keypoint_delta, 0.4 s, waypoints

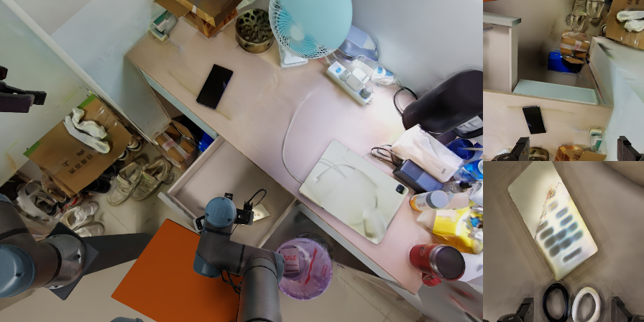R -52 986 30, 0 100 0, -16 0 -99, 78. L -394 447 247, 25 88 40, -85 -1 53, 88. Camera 874, 0 97 23, 100 0 0

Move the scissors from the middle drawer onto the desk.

R500506500500500497502500506
